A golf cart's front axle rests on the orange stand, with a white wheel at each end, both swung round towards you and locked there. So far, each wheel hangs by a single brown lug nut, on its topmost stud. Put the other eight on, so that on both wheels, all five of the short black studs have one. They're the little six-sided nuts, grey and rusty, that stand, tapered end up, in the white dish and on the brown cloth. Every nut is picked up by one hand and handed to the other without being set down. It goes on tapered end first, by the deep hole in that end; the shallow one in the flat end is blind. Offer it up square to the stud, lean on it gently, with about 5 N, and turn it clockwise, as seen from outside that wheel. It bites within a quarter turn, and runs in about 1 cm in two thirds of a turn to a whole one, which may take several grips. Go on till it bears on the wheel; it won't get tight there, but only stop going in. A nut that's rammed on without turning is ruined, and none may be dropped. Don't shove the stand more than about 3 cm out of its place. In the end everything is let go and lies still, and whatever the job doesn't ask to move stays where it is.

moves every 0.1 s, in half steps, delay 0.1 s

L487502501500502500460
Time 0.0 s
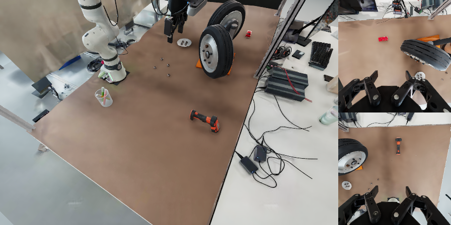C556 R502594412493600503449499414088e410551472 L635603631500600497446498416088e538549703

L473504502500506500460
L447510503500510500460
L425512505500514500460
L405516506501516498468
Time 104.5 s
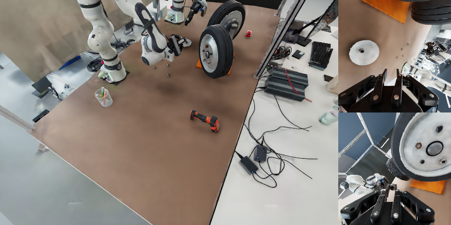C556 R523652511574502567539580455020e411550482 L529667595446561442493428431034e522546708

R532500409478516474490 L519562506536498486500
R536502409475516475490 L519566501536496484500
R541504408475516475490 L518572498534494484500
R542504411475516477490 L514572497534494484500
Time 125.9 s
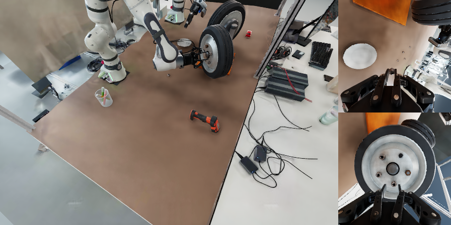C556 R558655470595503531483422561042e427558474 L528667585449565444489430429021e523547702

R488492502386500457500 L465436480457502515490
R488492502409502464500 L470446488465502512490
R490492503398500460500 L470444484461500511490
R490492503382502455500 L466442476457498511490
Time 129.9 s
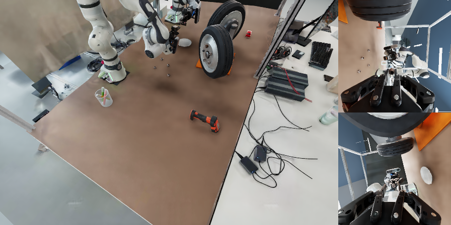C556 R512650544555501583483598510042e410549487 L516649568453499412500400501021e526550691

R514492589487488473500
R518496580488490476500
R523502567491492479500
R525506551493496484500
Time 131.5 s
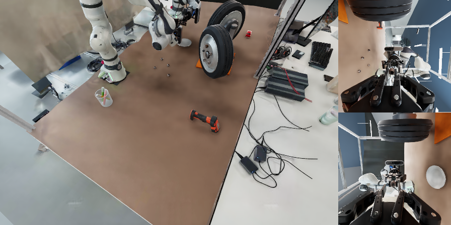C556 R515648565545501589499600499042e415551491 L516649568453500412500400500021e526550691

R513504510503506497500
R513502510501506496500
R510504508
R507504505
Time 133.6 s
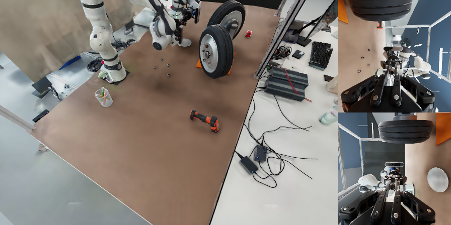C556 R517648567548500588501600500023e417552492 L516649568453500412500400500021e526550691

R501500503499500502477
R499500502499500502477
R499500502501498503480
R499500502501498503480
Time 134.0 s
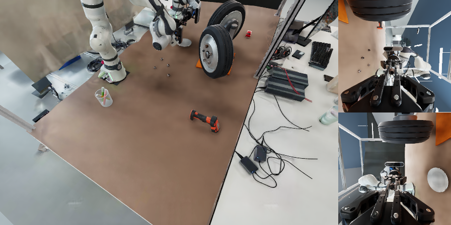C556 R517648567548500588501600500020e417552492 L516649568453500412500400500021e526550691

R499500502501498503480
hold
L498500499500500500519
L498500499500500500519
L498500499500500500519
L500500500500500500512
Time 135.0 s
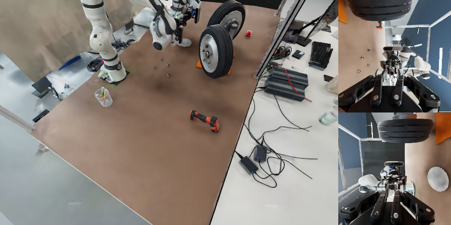C556 R517648567547500588499600500020e417552492 L516648568453500412500400500040e526550691

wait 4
R494500487 L504502510502500501506
R491500475 L510502519502500501506
R486502449497508492490 L519502538
R479502427493514486490 L529500552
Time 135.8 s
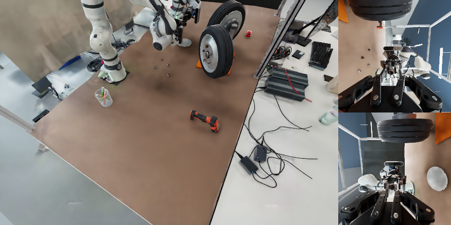C556 R517649567547501588499600499020e417552491 L516649568453500412500400500046e526550692

R474504408489522478490 L531496557
R470500396487524473490 L528490559
R473492405489524474490 L519484550
R480490404491524475490 L512482541495500502500
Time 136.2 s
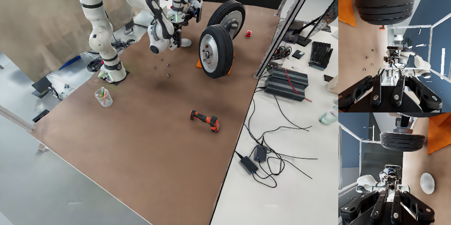C556 R516653555553503585506600492020e415551490 L521651574453503412499400497046e527549695

R487490402491526473490 L506482533495500502500
R491492398490526472490 L506482528494500504500
R492490422494522478490 L504484523494500504500
R497492421491522479490 L503486519494500504500
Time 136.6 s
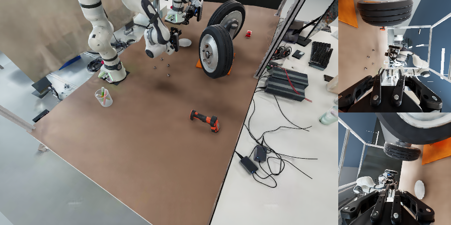C556 R516655542561503579514598485020e413550487 L522651578453503412499400497046e527548697

R502492419489522478490 L501486513495500502500
R506494408488524476490 L500486511495502502500
R503492426491520479490 L500486511495502502500
R507496423491522479490 L502486512495500502500
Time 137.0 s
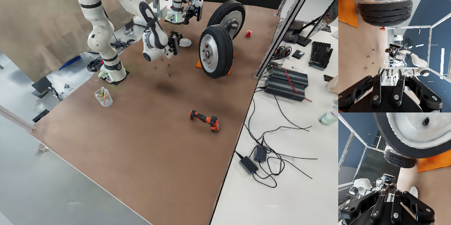C556 R518656531568504574519596478020e413550485 L522651578453502412499400498046e527548698

R511502423489522478490 L503488510
R520508411485524477490 L502492507
R515506430490520481490 L500494504
R524508428490522481490
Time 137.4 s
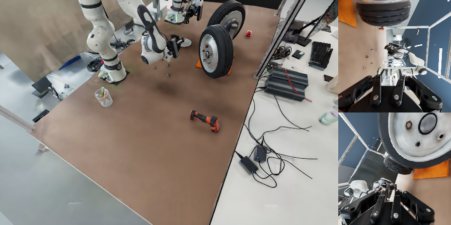C556 R520658520573503568524592470020e414551483 L522649580453500412500400499046e527548699

R533510427487522480490
R546512417483524478490
R539508434488520482490
R547510435488520482490
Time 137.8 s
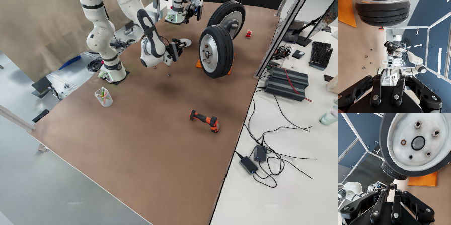C556 R524660510579503561527588461020e417552481 L522649580453500412501400500046e527548699

R556512434486522481490
R565514427482524480490
R551510441485520483490
R557512449482522484490
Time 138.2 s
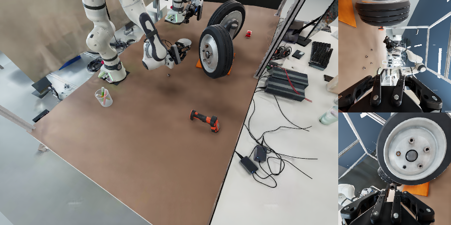C556 R531662502584502555528584453020e422554479 L522649580453500412501400500046e527548699

R560510457481522484490
R563508460481522484490
R550508472484518487490
R546510486483518489490
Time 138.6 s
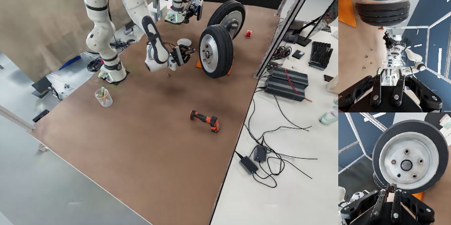C556 R539663495588501547529578445020e426556478 L522649580453500412501400500046e527548699

R541510495480518490490
R539508498480520492490
R534506501481518493490
R530504499483516493490
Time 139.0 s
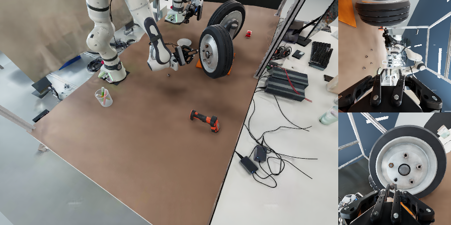C556 R544664494591500541528573438020e429558479 L522649580453500412501400500046e527548699

R520504497486512497490
R521506495484514496490
R521506495483516495490
R522504498481518494490
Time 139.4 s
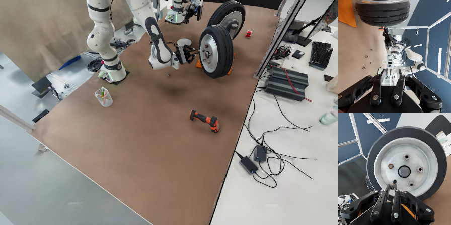C556 R547664494593500537527569433020e430558480 L522649580453500412500400500046e527548699

R519506501484516496490
R513504501443512482490
R507504498400510469490
R504504495412508472490
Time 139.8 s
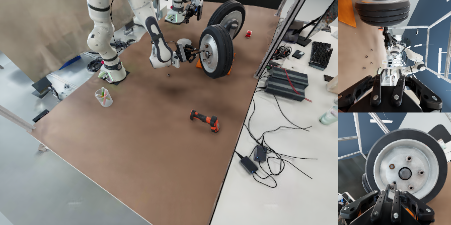C556 R549664495594499533528557422020e431559481 L522649580453500412500400500046e527548699

R504504491442508483490
R504504491469508492490
R503502488483508495490
R503502488488508497490
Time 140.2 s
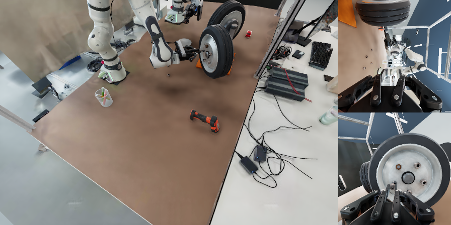C556 R550664496594500533531531410020e431559482 L522649580453500412500400500046e527548699

R503502488490506498490
R501502492494506500490
R501502496
hold
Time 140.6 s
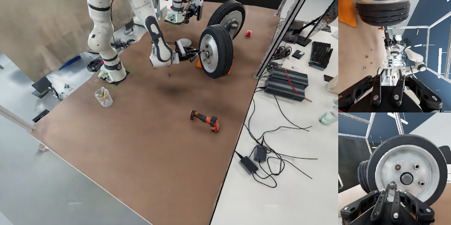C556 R550665494595500530529527408020e431559483 L522649580453500412500400500046e527548699

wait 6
R503498503
R509498506
R509498506
R509500506
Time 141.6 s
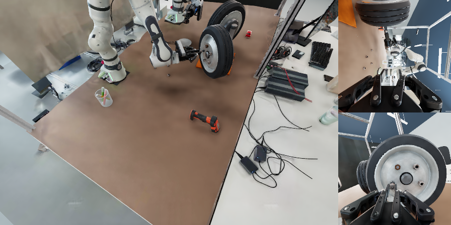C556 R550665494596500529528526408020e431559483 L522649580453500412500400500046e527548699

R507500505
R505502504
R503502503
R503502503
R503502503
R503502503
R503502503
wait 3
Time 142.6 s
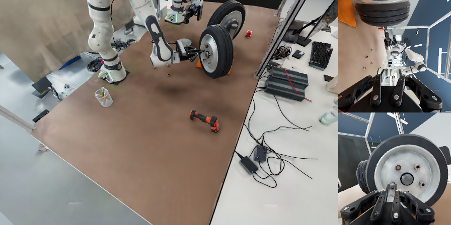C556 R551665495596500530528526408020e431559483 L522649580453500412500400500046e527548699

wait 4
R505500498
R511502500
R511504500
R509504499
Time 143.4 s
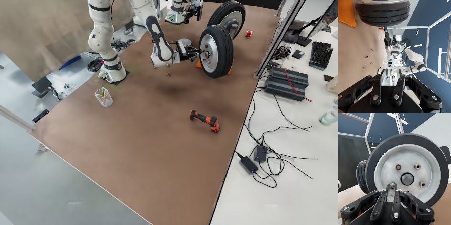C556 R552665495596500530528527408020e431559483 L522649580453500412500400500046e527548699

R506504500
R503502499
R503500499
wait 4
R502498501511500504490
R502498501523500507490
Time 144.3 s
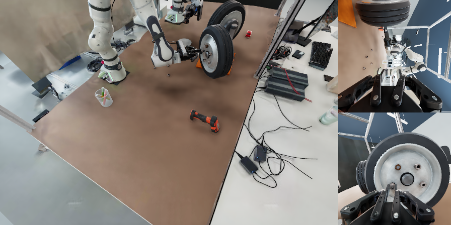C556 R552665495596500530528527408020e432559483 L522649580453500412500400500046e527548699

R502498501565500521490
R502498501603500532490
R502500501632500542490
R502500501646498545490
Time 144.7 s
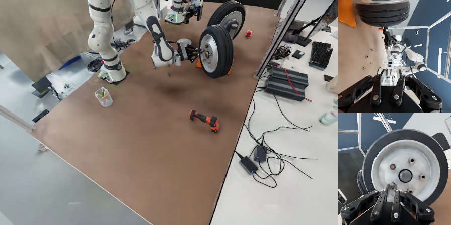C556 R553665495596500529524559423020e432559483 L522649580453500412500400500046e527548699

R501500503653498548490
R503500503657498549490
R503500503661498551490
R503500503663498550490
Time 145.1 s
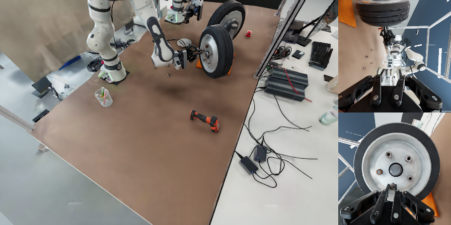C556 R553665495596500529504599484020e432560481 L522649580453500412500400500046e527548699

R503500503665498550490
R502500501667498551490
R502498501671498553490
R502498501671498553490
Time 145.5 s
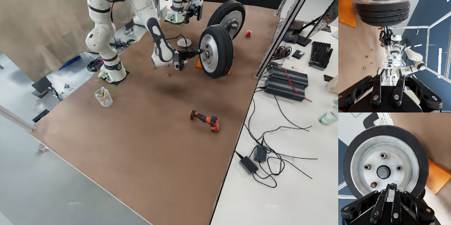C556 R554665496596500529482580557020e432560479 L522649580453500412500400500046e527548699

R502498501674498554490e495502468
R502498501677498553490e496504466
R502498501677498553490
R502498501679498554490
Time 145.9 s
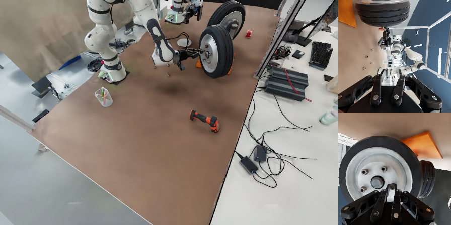C556 R554665496596501528472512595020e432560476 L522649580453500412500400500046e527548699

R504498500679496554490
R504498500681496554490
R504498500683496555490
R507498498684498556490
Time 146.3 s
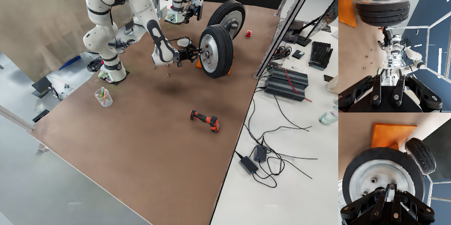C556 R554665496596501529478437575020e431560473 L522649580453500412500400500046e527548699

R507498498686498557490
R509498499688498557490e500512457
R507500498643496541490e501510464
R506500500599496528490
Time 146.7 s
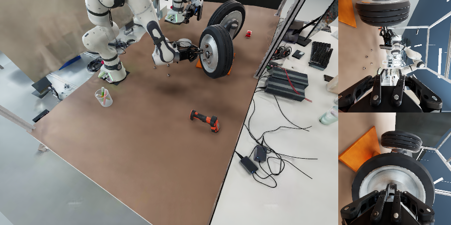C556 R555665496596501528499400507020e431561470 L522649580453500412500400500046e527548699

R509500499554496515490
R508500501524498505490
R500500500500500500490
R500500500500500500490
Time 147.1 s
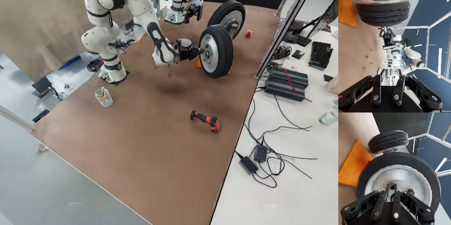C556 R555665496596501529507403477020e431561468 L522649580453500412500400500046e527548699

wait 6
R500500500502500501490e501500498
R500500500509500504490e501500498
R500500500521500506490e501500498
R502500501533500509490e501502498
R502500501544500513490e503502499
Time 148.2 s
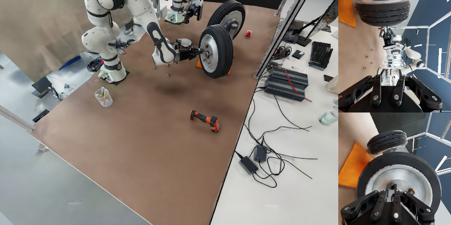C556 R555665496596501529509405472020e431561467 L522649580453500412500400500046e527548699

R502500501554500515490e503502499
R504500501562500518490e503502497
R504500500567498520490e503504497
R504500500572498520490e505504498
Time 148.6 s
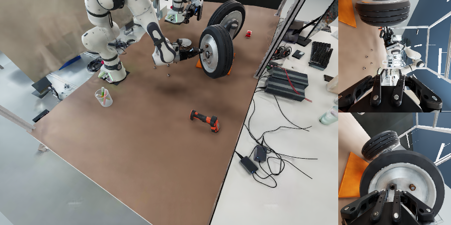C556 R555665496596501529516416448020e431561467 L522649580453500412500400500046e527548699

R506502500572498520490e505504498
R506502502569498521490e506504496
R506502502565498519490e506506496
R507502503562498518490e508506497
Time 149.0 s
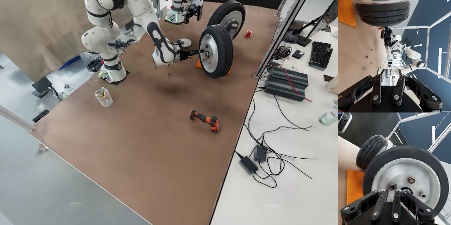C556 R555665496596501528523442422020e431561467 L522649580453500412500400500046e527548699

R507502503554496515490e508506497
R507502503542496512490e508506497
R507502503529496507490e508506497
R507502503517496505490e508506497
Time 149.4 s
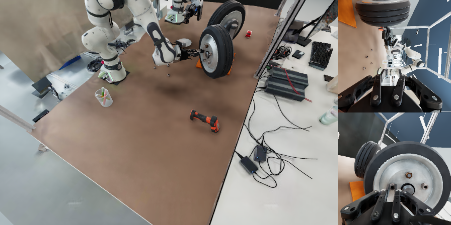C556 R555665496596501528527465410020e431561467 L522649580453500412500400500046e527548699

R507502503510496502490
R507502503506496500490
R507502503
R507502503
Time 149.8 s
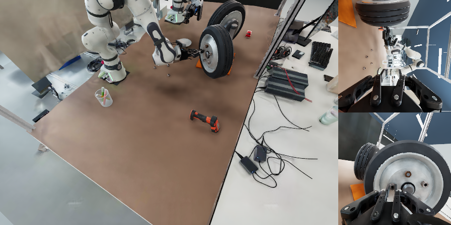C556 R555665496596501528527471408020e431561467 L522649580453500412500400500046e527548699

R507502503
R507502503
R507502503
R507502503
R507502503501496498522
R507502503501496498522
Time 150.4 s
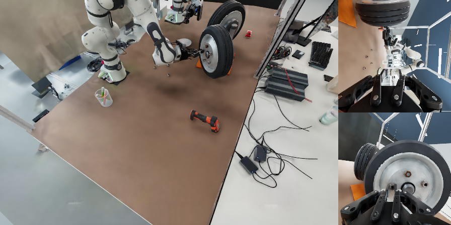C556 R555665496596501528527471408020e431561467 L522649580453500412500400500046e527548699

R507502503501496498522
R500504504500496500513
R495504507
R492502503
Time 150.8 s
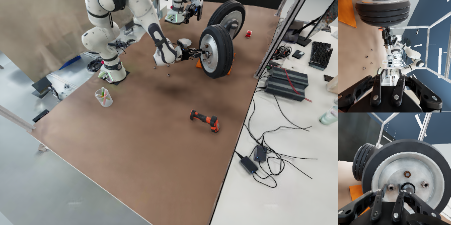C556 R557665496596500528527472408042e432562466 L522649580453500412500400500046e527548699

R493500502
R494498500
R494498500
R496498500
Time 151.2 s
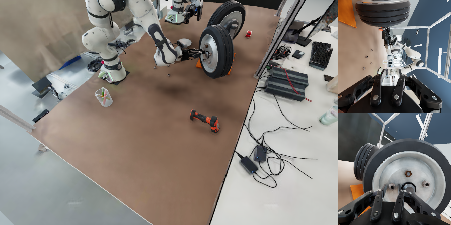C556 R556665496596500530528472408042e432562466 L522649580453500412500400500046e527548699

R495498502
R495496502
R489496500
R482496497
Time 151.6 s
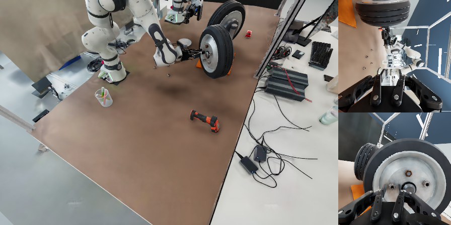C556 R556665496595500530529472408042e432562466 L522649580453500412500400500046e527548699

R469496492
R458496488e471488482
R456492487e469488475
R458490486
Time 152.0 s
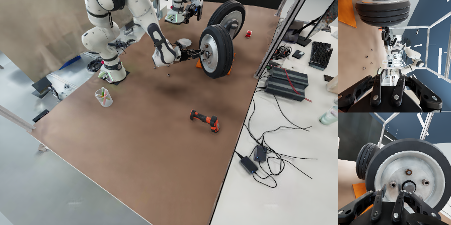C556 R554666496595502530530472409042e431562466 L522649580453500412500400500046e527548699

R471490486454502482500
R481490494406500467500
R488486502371500456500
R490486503355498449500
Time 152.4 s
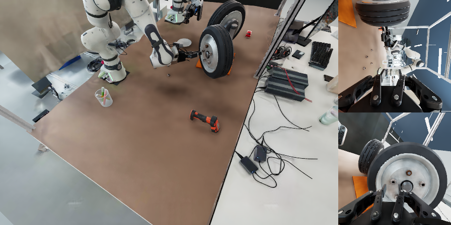C556 R550667494595503530527449419042e429561465 L522649580453500412500400500046e527548699

R493486502347500446500
R494486500343500444500
R492486499342500444500
R493486497340502443500
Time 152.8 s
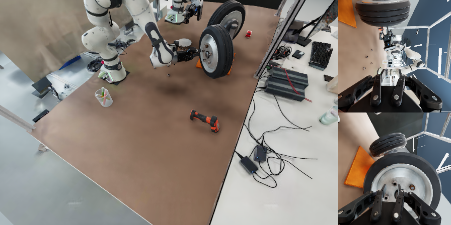C556 R550666495595503532510403477042e429560468 L522649580453500412500400500046e527548699

R493486495340502443500
R493488495339504440500
R494488493339504440500
R494490493337504440500
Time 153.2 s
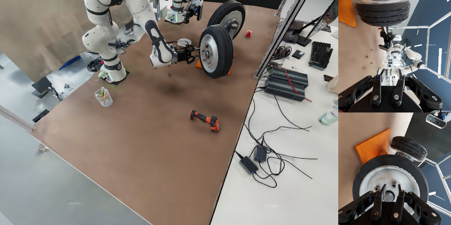C556 R550666495595502533485415551042e429559471 L522649580453500412500400500046e527548699

R494492493334504441500
R494492493334504441500
R494492493332504440500
R494492493332504440500
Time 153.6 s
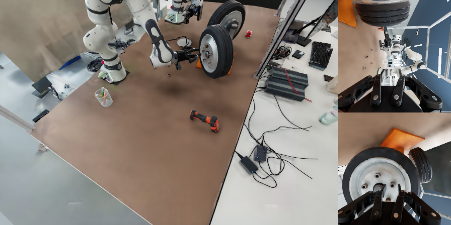C556 R550666495594502533468480593042e430559474 L522649580453500412500400500046e527548699

R494492493330504439500
R492494493329504439500
R492494493327504438500e500500504
R492496493327504438500e500500504
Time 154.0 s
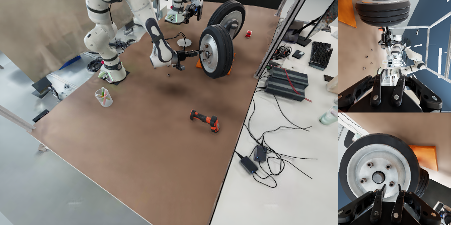C556 R550665495594503533471557577042e430559476 L522649580453500412500400500046e527548699

R487496490369506450500
R479496487413506465500
R467498485451506478500
R457496483477506487500
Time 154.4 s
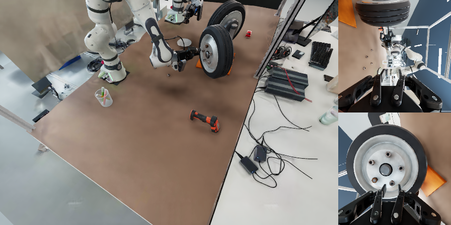C556 R549665495595502533487594531042e429558476 L522649580453500412500400500046e527548699

R445496482486500499500
R435496481486492507500
R424494481483480517500
R416494478480472524500
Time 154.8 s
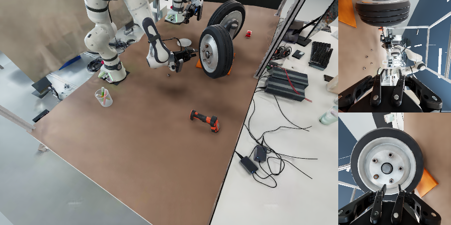C556 R543666493594506535486597522042e426556477 L522649580453500412500400500046e527548699

R413492476478468528500
R411492475476466527500
R409496481473466526500
R407500485471466523500
